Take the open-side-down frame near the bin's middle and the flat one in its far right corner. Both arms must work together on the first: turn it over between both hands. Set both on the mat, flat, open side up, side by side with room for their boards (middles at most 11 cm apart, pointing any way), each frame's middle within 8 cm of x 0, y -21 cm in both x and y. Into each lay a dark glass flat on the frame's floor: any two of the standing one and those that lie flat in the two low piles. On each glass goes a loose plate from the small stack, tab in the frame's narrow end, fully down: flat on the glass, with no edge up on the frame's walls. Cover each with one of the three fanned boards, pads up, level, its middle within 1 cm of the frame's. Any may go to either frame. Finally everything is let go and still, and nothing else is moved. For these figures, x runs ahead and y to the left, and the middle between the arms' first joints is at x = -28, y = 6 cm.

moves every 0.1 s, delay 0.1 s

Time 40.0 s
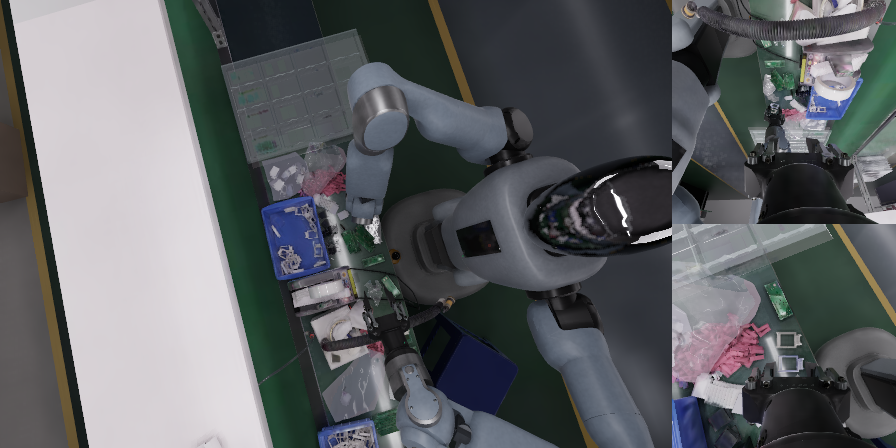C582 R521798317502596528599502487048e519639323 L524710240481571568404500473045e619635154

R498481499496507503500
R497479498494512504500
R482485491491518506500
R471492484488521507500e510491521
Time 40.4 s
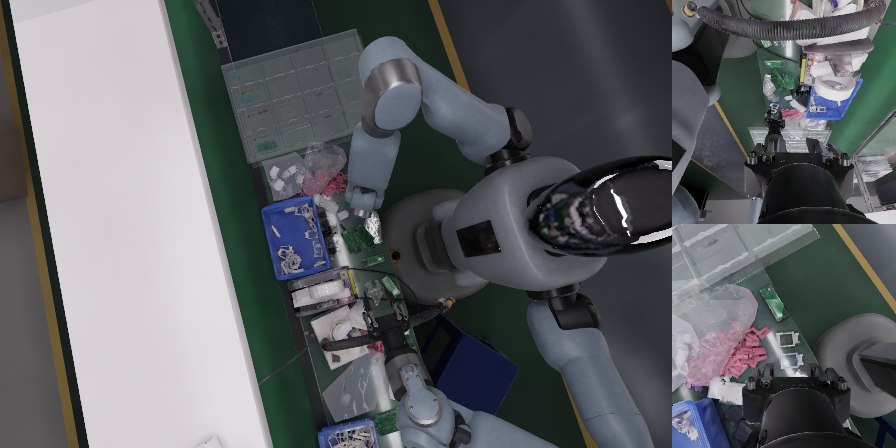C582 R520791315501598521596505473048e524633331 L524710240481571568404500473045e619635154

R460496480487523509500e505497518
R456497479487525509500
R458498480488523508500
R461498481489520508500
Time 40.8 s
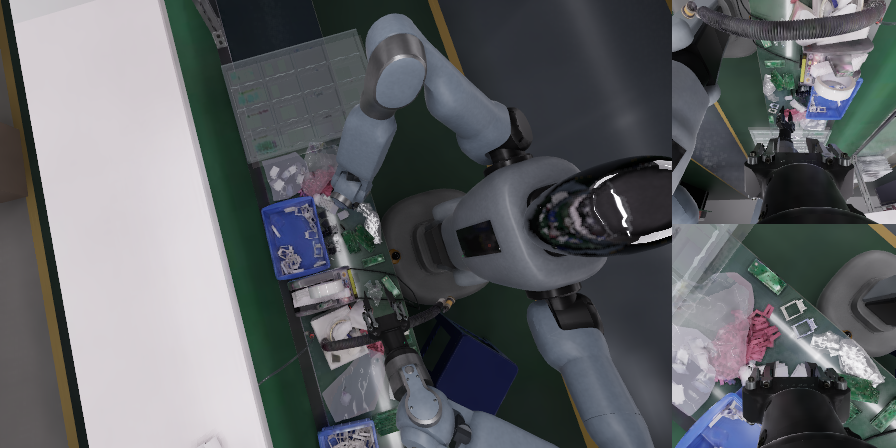C582 R505790307494600503581506441048e526633340 L524710240481571568404500473045e619635154

R468499483490518507500
R473500486491516505500
R480503490493513504500
R484506492494512504500
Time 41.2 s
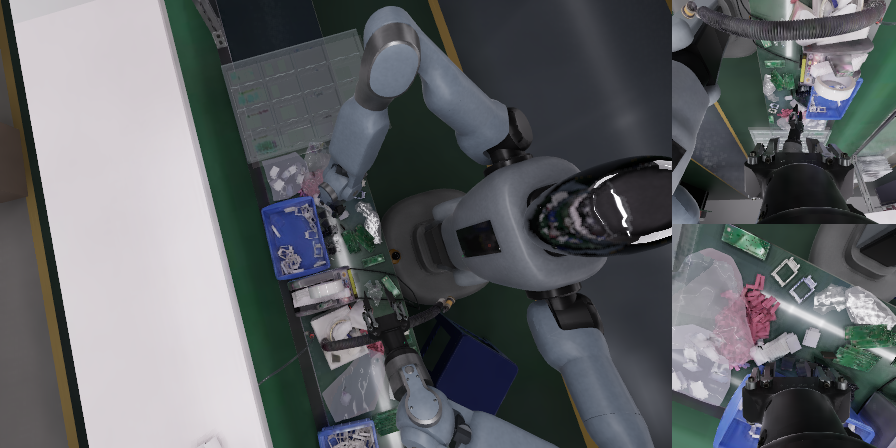C582 R493789300484598491563503422048e525636346 L524710240481571568404500473045e619635154

R491509495495509503500e494514511
R494510497496507502500e494514510
R497508499498504501500
R498504500499502501500
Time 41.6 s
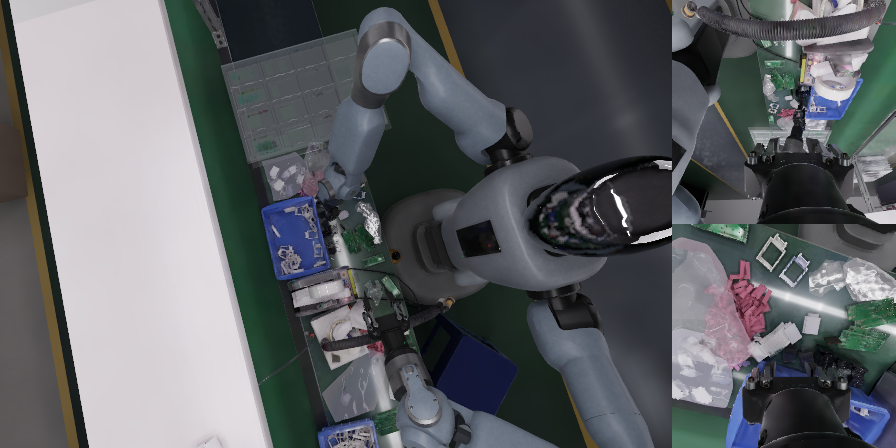C582 R489792298479597487553500415048e523641349 L524710240481571568404500473045e619635154

R499502500
hold
hold
hold
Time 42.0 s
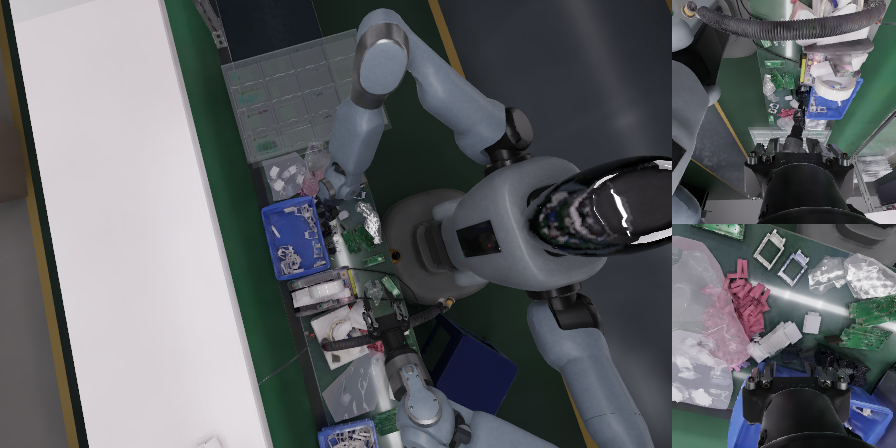C582 R489793298478597486552500415048e522642350 L524710240481571568404500473045e619635154

hold
R500500500500500500477
R500500500500500500477
R500500500500500500484
hold
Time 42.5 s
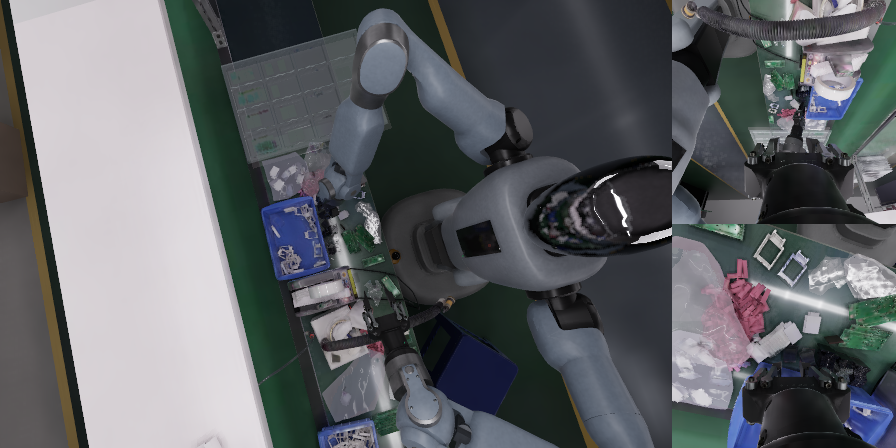C582 R489793298478597486552500415027e522642350 L524710240481571568404500473045e619635154

hold
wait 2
R499504500
R499508500
R498508500
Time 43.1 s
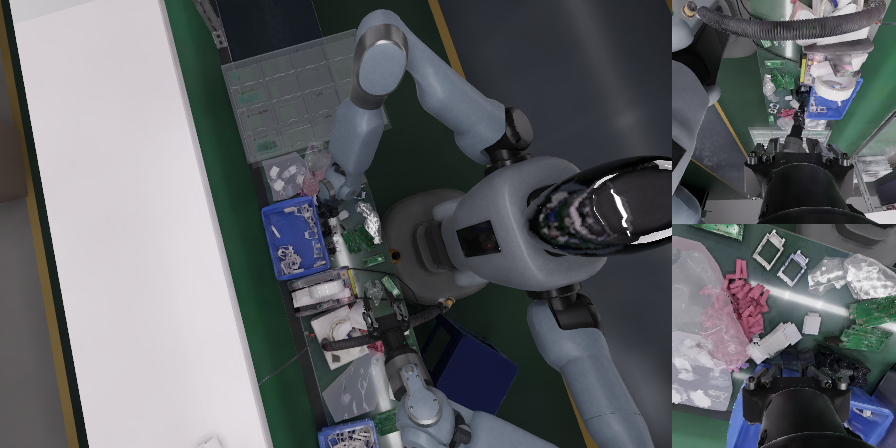C582 R489794298478597486552500415026e522642350 L524710240481571568404500473045e619635154

R497506499
R497505498
R497505498
R497504499
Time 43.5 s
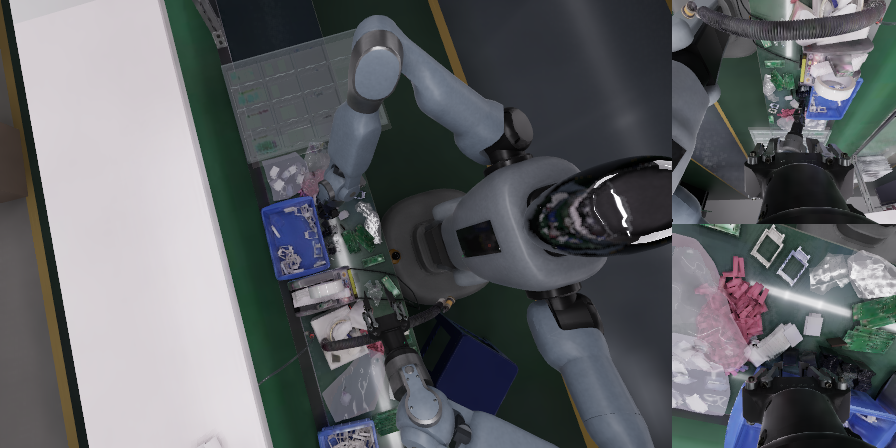C582 R488797298479597486552499414026e520645349 L524710240481571568404500473045e619635154

R497504500
R498502499
hold
hold
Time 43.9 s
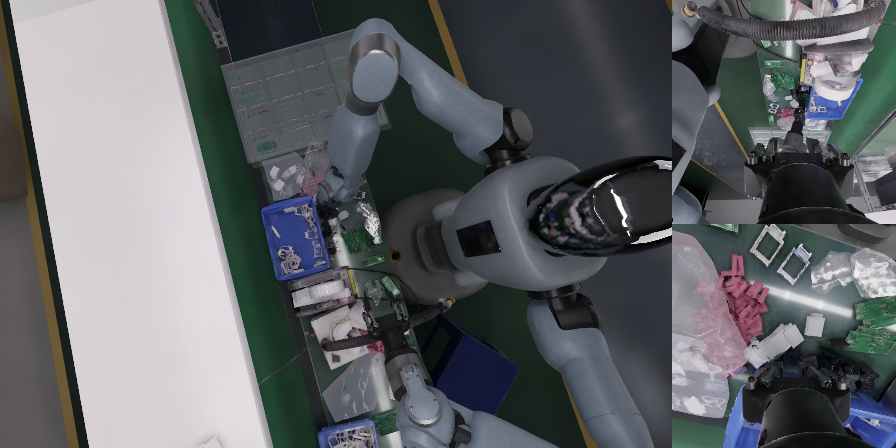C582 R488798298478597487552500414026e519646348 L524710240481571568404500473045e619635154

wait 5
R500500500500500500492
R500500500500500500492
R500500500500500500494
R500500500500500500495
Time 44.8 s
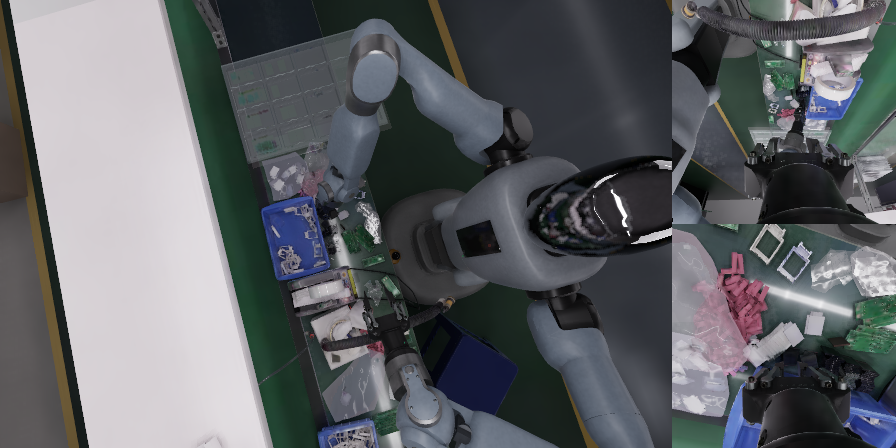C582 R488798297478597487552500415022e519646348 L524710240481571568404500473045e619635154

R500500500500500500495
hold
R502494501
R503488502500501500500
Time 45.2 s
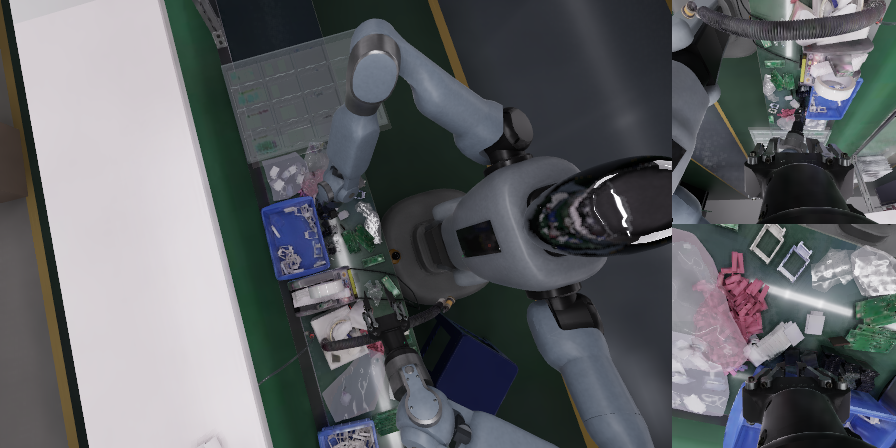C582 R488798297478597486552500415017e519646348 L524710240481571568404500473045e619635154

R500500500500500500500
R500500500
hold
R499496499
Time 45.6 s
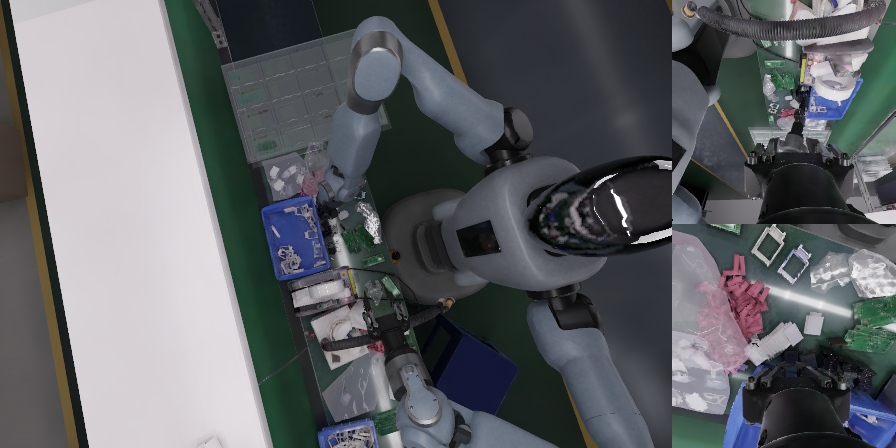C582 R488796297478597487552500415017e520644348 L524710240481571568404500473045e619635154

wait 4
R502501500
R503503500500498500500
R502504500
R502504501500498500500
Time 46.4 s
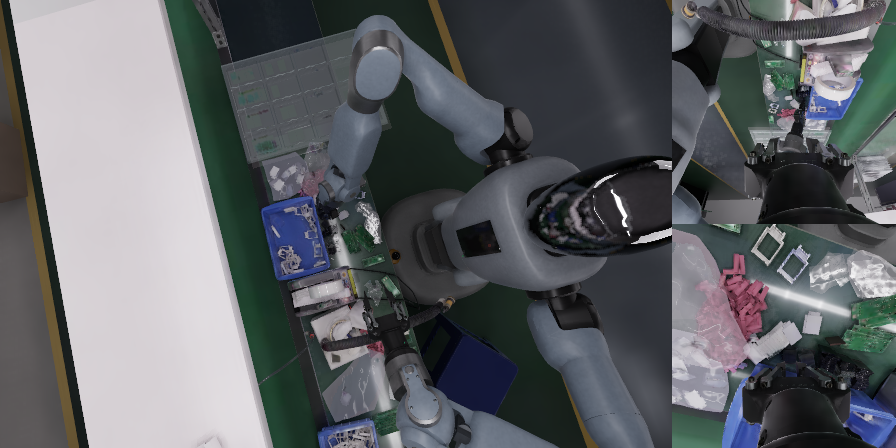C582 R488796297478597486553500415017e520644348 L524710240481571568404500473045e619635154

R501503501
R501503501
R501502501
R500502501
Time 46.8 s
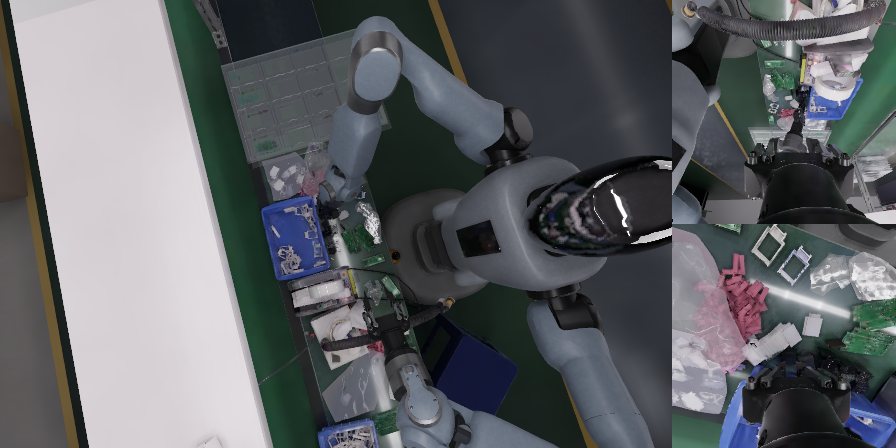C582 R489797297478597486554500416017e520645348 L524710240481571568404500473045e619635154

R500502501
R500502501
R499502501
R499502501
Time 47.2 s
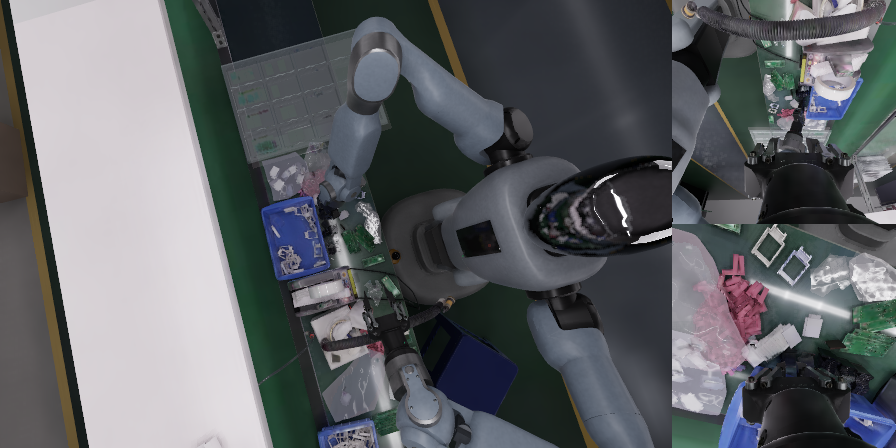C582 R489798297479597486555500416017e520645348 L524710240481571568404500473045e619635154

hold
R500501500
R500502500
hold
hold
